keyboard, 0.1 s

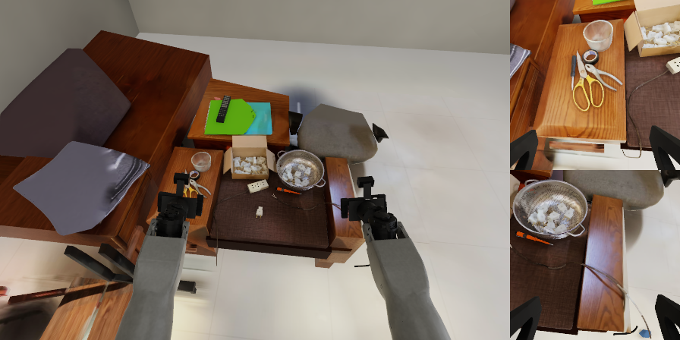R 354 736 432, 9 63 77, 99 -16 1, 89. L -230 730 436, -10 62 78, 99 17 -1, 89. Base. Camera 1080, 1 80 60, 100 -1 0

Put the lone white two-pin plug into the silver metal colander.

B 5 0 0.3
